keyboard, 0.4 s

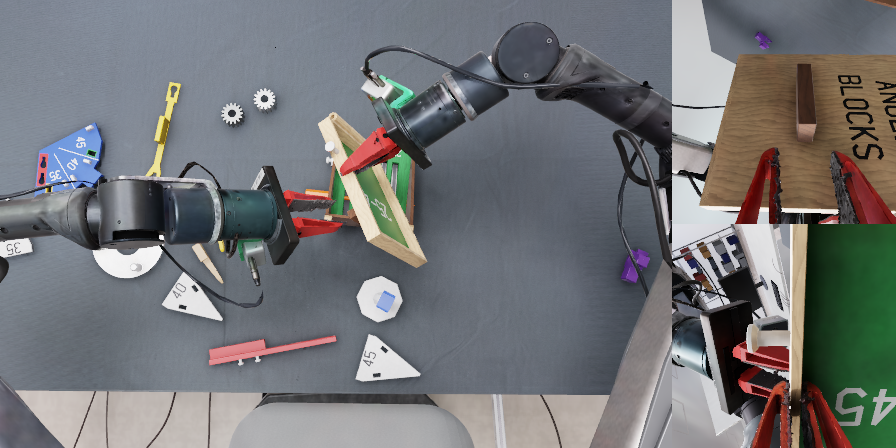R 15 623 138, -81 36 -47, 49 86 -17, 5. L -19 640 87, 83 55 9, -33 36 87, 28. Camera 995, -1 99 11, 100 1 0

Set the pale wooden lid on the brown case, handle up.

R> x5 L> d10 f7 x1
